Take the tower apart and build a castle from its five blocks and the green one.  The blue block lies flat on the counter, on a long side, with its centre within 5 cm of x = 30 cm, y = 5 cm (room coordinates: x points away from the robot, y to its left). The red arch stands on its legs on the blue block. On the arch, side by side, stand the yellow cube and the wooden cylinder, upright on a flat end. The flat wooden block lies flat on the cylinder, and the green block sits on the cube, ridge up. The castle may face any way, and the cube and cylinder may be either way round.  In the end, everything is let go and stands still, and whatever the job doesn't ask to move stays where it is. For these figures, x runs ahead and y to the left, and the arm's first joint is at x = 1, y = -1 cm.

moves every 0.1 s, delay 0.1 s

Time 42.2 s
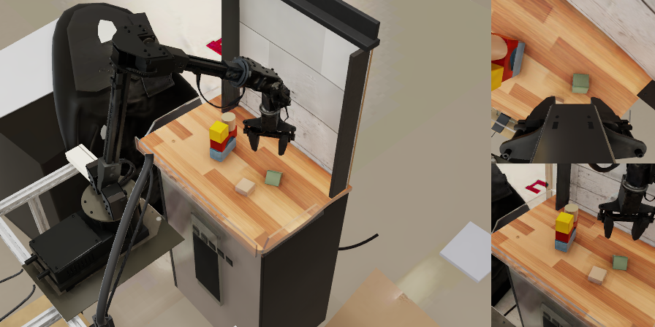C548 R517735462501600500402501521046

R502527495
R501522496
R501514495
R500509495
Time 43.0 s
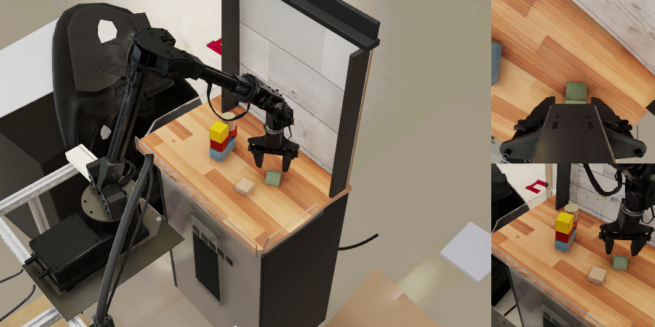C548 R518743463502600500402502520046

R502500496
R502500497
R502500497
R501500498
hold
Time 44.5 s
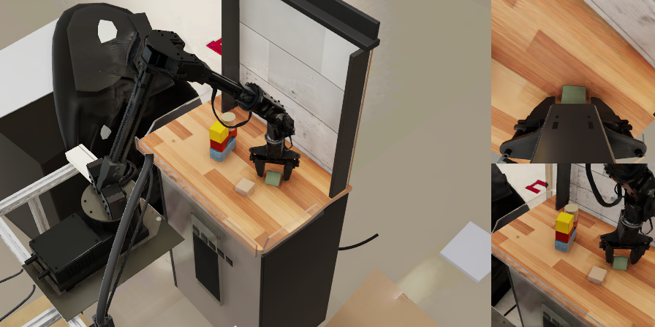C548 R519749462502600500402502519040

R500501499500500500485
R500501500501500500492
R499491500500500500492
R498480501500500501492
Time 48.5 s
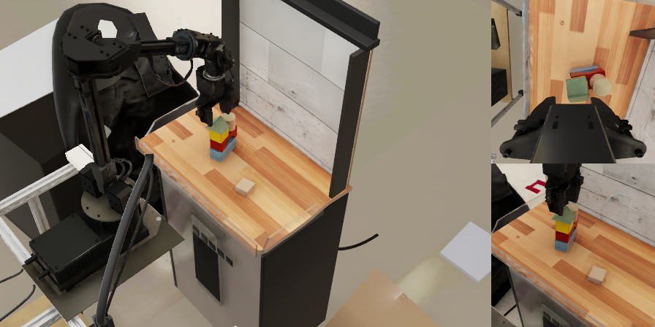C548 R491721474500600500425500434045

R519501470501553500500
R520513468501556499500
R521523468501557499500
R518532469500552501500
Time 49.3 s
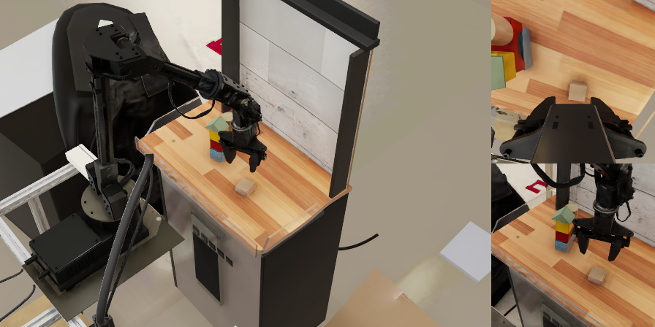C548 R504738455503600500415502553045

R501522494500506501500
R499513496500503502500
R500507497
R501503498
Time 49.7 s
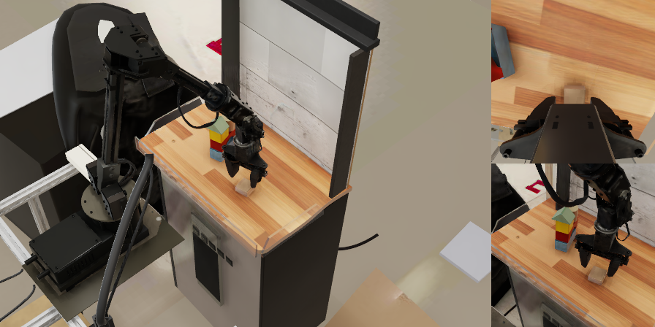C548 R504744454502600500417502555045

R501502499
hold
hold
hold
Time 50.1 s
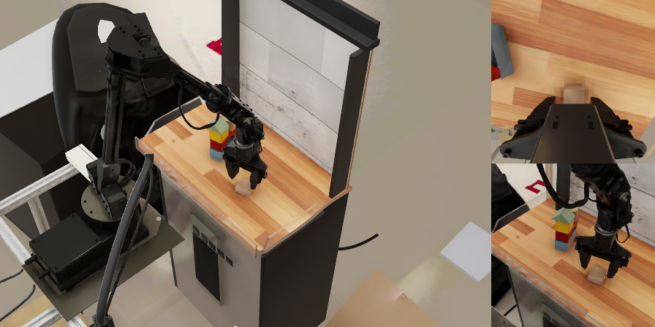C548 R504745454502600499417502555045

R502499498
R500500499
hold
hold
hold
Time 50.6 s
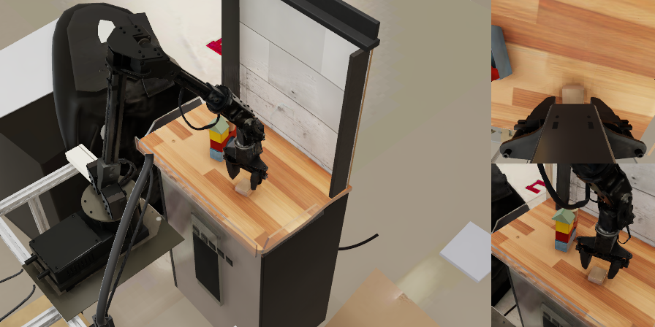C548 R504745454501600500418501557045

R500503499
R500506499
R499511499
R499513499
R498510499
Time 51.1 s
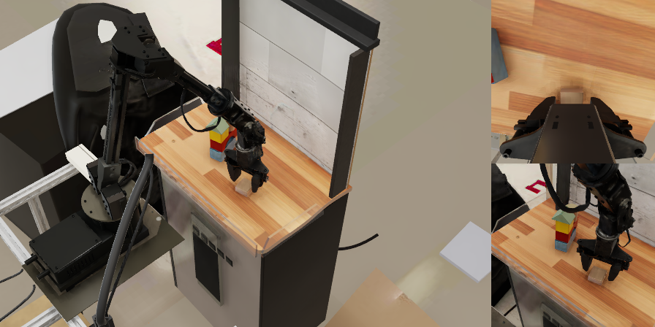C548 R505747454502600501418501558045

R498507499
R498503500499500500475
R498502499499500500475
R499501499500499500485
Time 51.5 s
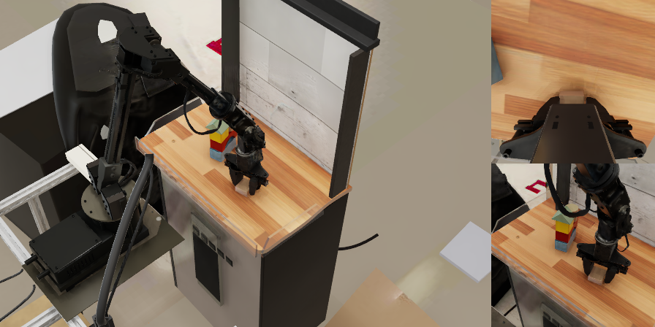C548 R505749454502600500418501558032

R499501500500499500492
R499490500500499500492
R499479499500500500492
R497460504
R498442509500498499490
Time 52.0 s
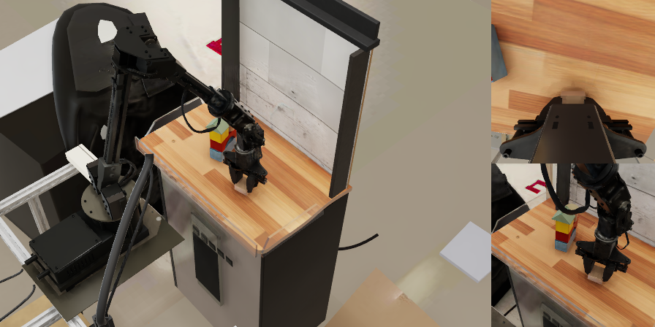C548 R502744453498600499419499558029

R495436526501497498490
R492437542501495497490
R485456554500492497490
R482473558500491497490
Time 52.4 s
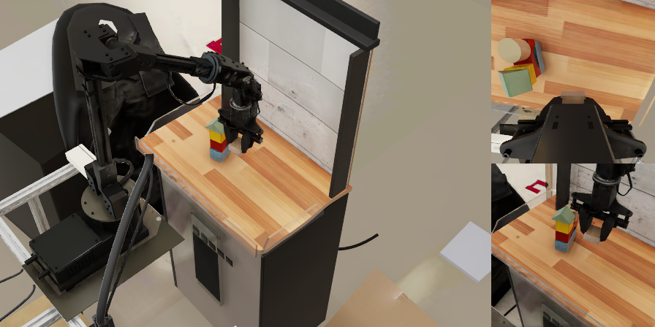C548 R501724463498600500420499559029

R481489552499491499490
R483497545499492500490
R488507527498494500490
R492512514498496500490
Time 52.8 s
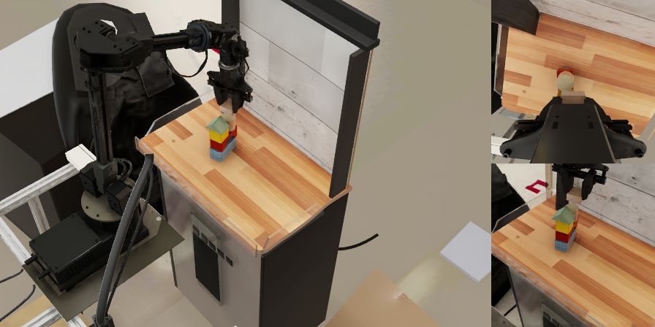C548 R495719482500600502415500552029

R496517506
R498519503
R498514501
R497510500
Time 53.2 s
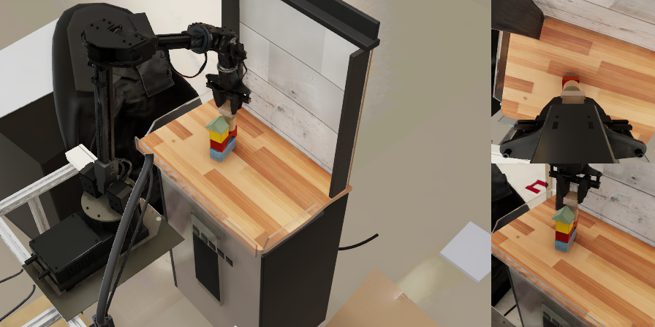C548 R495725484501600501415500552029

R497505502
R498502501
R498500502
R498500501
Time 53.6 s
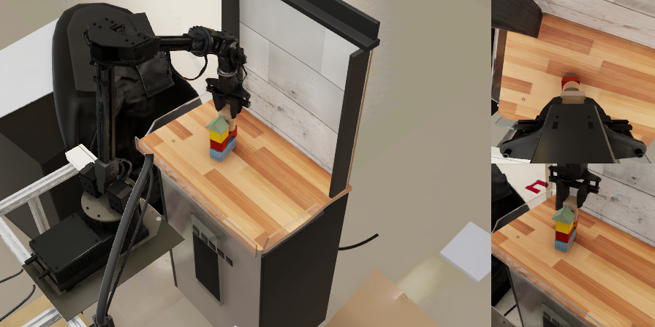C548 R495726484501600501415500552029

R498500501
R498500501
R498501501
hold
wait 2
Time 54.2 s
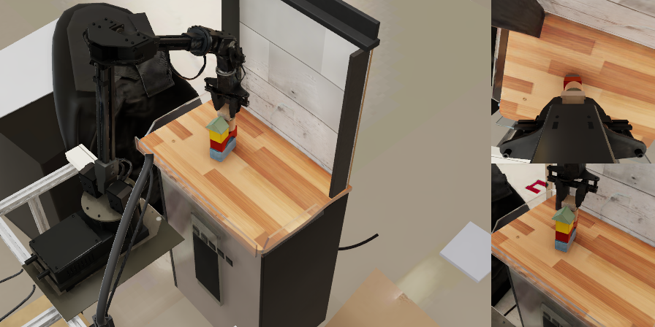C548 R495726484501600501414500551029

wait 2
R499502500
R499504500
R500504500
R500503500
R501502501500500500518
R500501500500500500518
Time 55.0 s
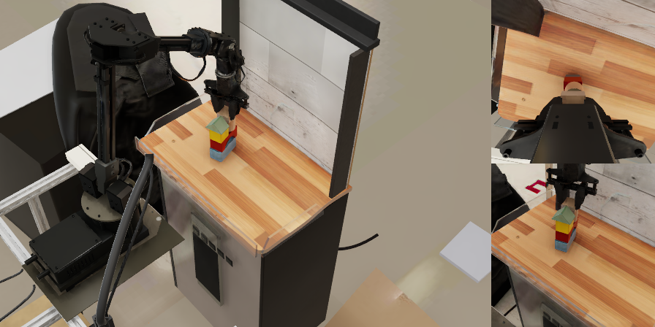C548 R494727484501600500414500551033

R500494501500500500513
R500487500
R501475500
R499468499
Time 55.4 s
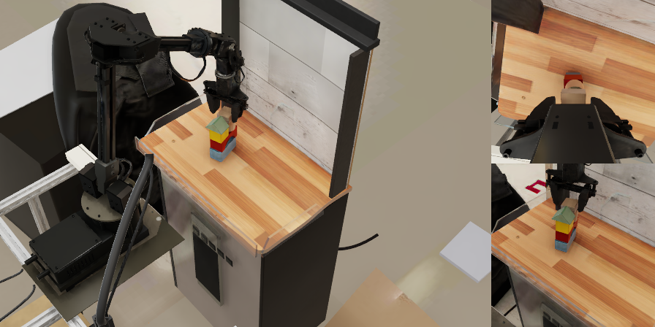C548 R494727483499600498414500551046

R498464498502500498500
R496468494
R494477492
R494483493
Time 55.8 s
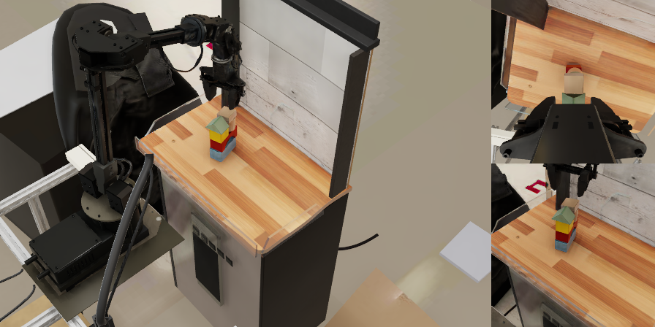C548 R492716481500600498414500551046

R495489495
R498493498
R498497499
R499497499
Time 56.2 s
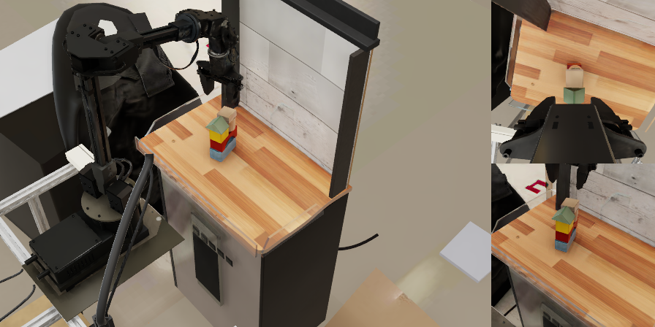C548 R492713481501600500414501551046

R499498498
R500497498
R499498498
hold
hold
